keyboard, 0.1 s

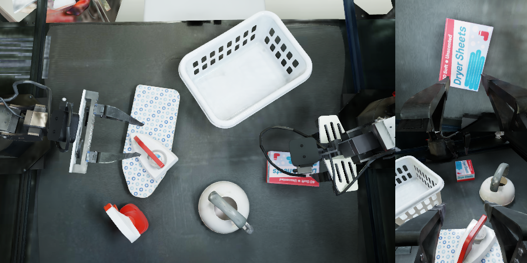R -122 575 95, 96 28 -10, -12 8 -99, 50. L 251 683 57, -23 97 -12, -14 9 99, 42. Camera 773, -1 98 19, 100 1 0

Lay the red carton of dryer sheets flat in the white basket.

R> d6 f3 s2 i4 e2 j1 L> d11 f3 s3 i1 e3 j1 z8
